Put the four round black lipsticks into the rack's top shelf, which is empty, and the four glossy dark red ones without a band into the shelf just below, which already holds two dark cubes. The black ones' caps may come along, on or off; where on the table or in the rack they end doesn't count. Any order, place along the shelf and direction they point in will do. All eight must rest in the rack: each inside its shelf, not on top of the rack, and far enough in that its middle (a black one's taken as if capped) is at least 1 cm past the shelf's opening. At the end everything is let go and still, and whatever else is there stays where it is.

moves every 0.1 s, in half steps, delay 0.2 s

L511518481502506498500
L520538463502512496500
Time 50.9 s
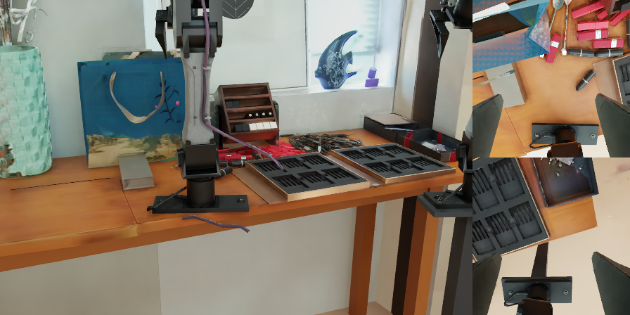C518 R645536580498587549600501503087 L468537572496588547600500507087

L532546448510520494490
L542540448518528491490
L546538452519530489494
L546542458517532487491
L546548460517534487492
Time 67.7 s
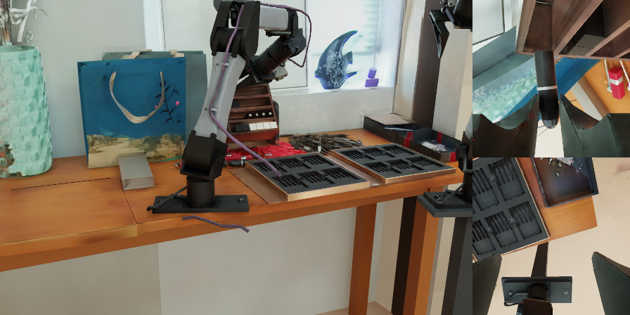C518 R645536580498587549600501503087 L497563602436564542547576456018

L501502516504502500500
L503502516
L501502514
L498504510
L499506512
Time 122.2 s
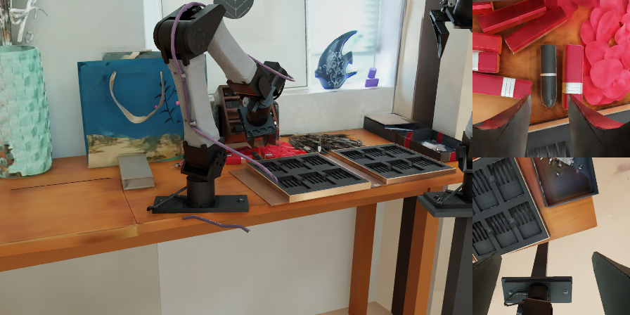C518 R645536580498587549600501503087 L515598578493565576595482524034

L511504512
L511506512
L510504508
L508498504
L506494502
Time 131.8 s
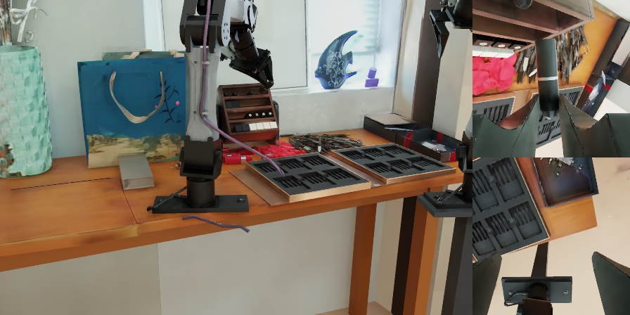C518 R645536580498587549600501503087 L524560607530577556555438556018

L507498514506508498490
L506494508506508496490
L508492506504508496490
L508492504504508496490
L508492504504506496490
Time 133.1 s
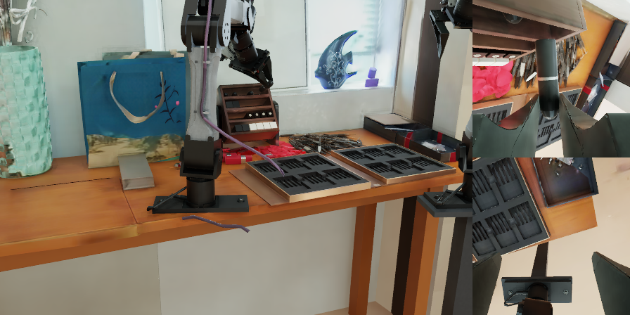C518 R645536580498587549600501503087 L524560610532576557556437554018

L504498502
L504498502
L504498502
L504498502
hold
hold
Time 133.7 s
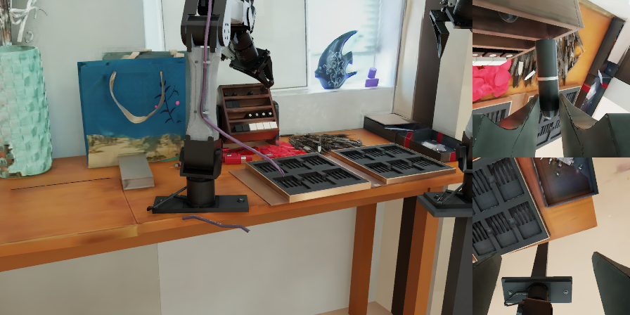C518 R645536580498587549600501503087 L524560610533575557556436553018

hold
hold
hold
L498508502498500500508
L498512504
L498516506
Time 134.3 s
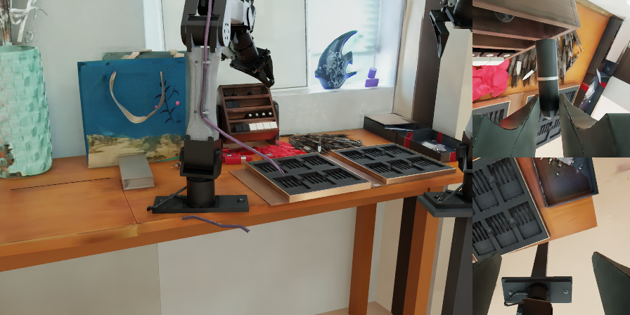C518 R645536580498587549600501503087 L524560610533575557555435552018

L496518508494500502500
L494520508494500502500
L495518512
L494506510
L495502512
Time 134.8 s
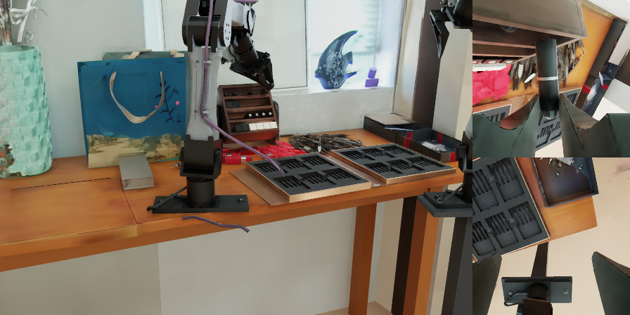C518 R645536580498587549600501503087 L524563612533576556555436554018

L491504516
L491506516
L500500500500500500500
L500500500
hold
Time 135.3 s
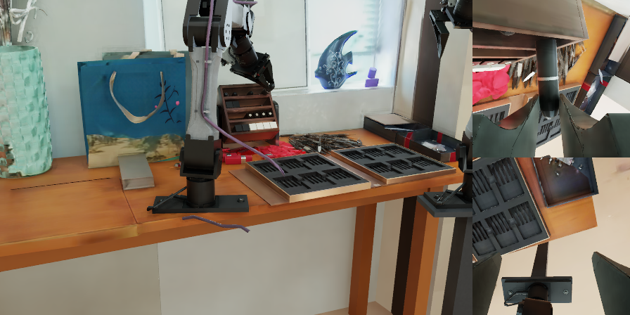C518 R645536580498587549600501503087 L525563612536576555555436553018

hold
L494500504
L490498508
L489496513502496502500
L487496517
L485498519
L485502523
L483508525
L481512527502496504500
L500500500500500500500
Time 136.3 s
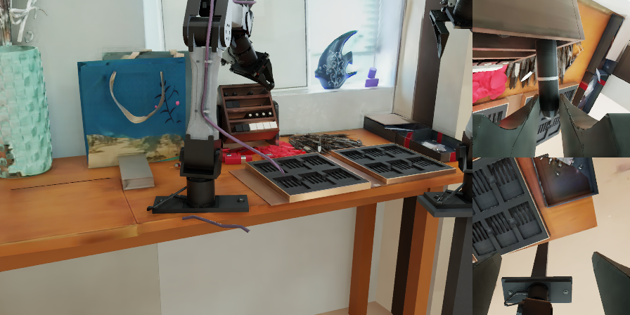C518 R645536580498587549600501503087 L525563613538575554554434553018

L500500500
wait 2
L493506478496498506500
L490508460492496510500
L488510455491496512500
L482502457493490512500
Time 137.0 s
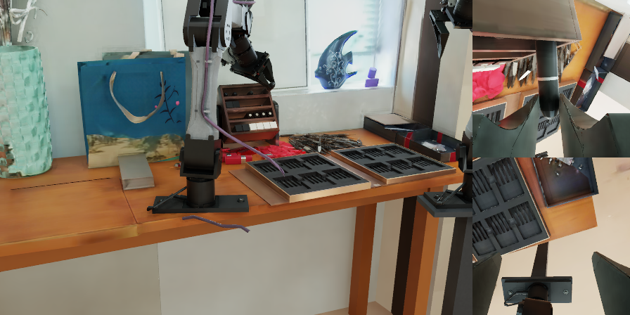C518 R645536580498587549600501503087 L525563613538576553554435554018

L484490463496484510500
L487484479500488506500
L492482494502492504500
L494486502504498502500
L496484508
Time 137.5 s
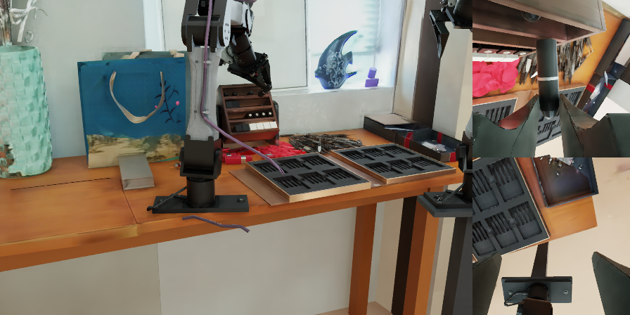C518 R645536580498587549600501503087 L522563609531579553554439558018

L499482512506500500500
L501480516508502500500
L501484516508504500500
L501488516506504500500
L499490512
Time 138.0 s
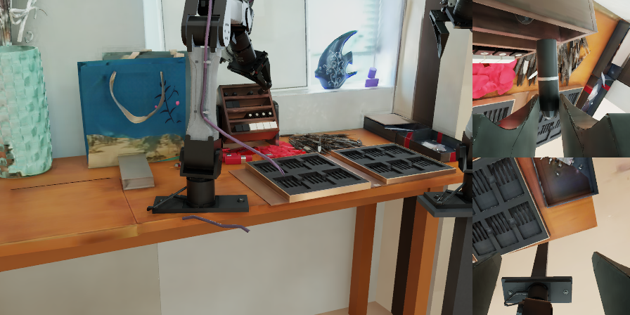C518 R645536580498587549600501503087 L522561610531577555555438556018

L498492508
L498492506
L500492504
L500492504
L500492504
L500492504
L500492504
L500494504
hold
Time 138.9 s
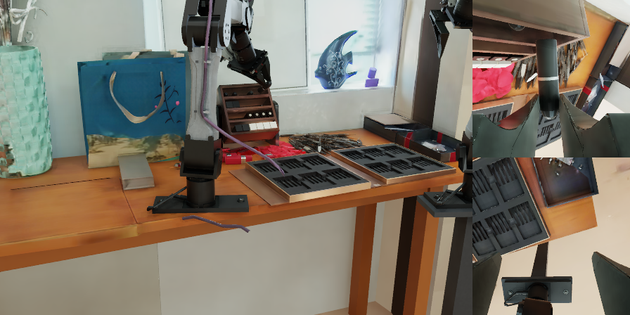C518 R645536580498587549600501503087 L522561611531577556555437555018

hold
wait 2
L498502504
L496508508
L496508508
L496508510
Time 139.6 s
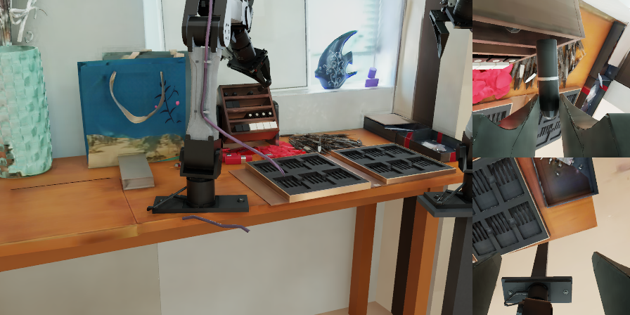C518 R645536580498587549600501503087 L522561612532577556555437555018

L497508512
L497504512
L497506512
L499506514
L499504512
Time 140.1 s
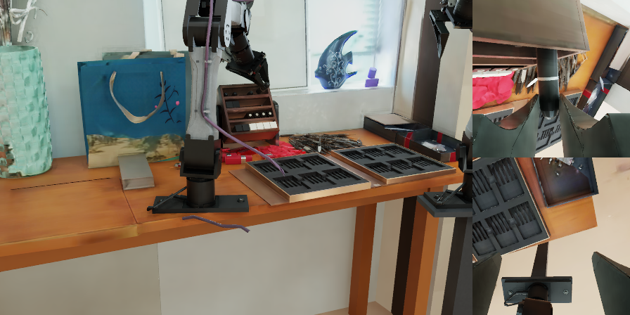C518 R645536580498587549600501503087 L521563614532577555555437555018

L497506512
L497506512
L497504512
L499506512
L497506512
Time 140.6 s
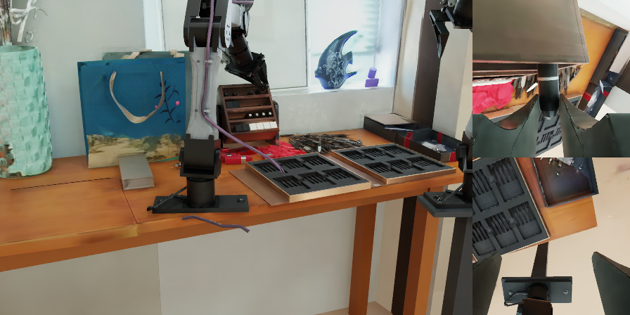C518 R645536580498587549600501503087 L520564617532577556555437555018

L498506510
L497508512
L497508514
L497506512
L498504506
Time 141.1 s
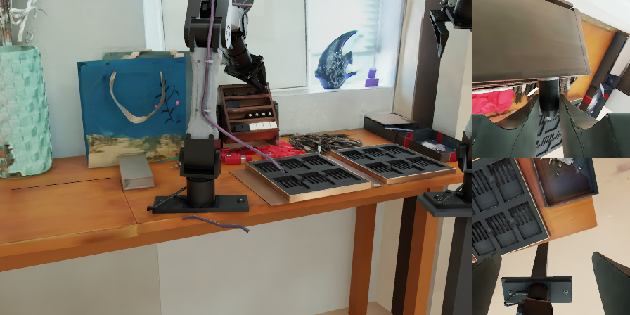C518 R645536580498587549600501503087 L519566619532577556555437555018

hold
L502498502502500500514
L502498502502500500510
L502500502502500500506
hold
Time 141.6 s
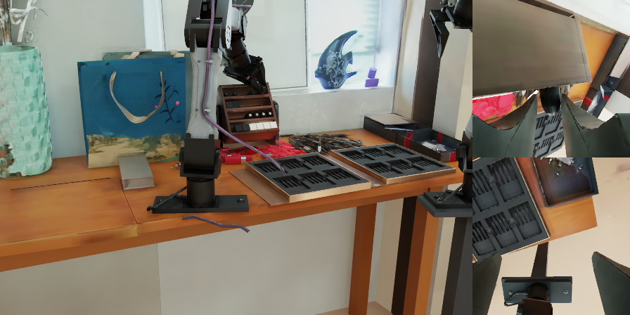C518 R645536580498587549600501503087 L519566620532577556555437555029

hold
hold
hold
L500502496
L500502496
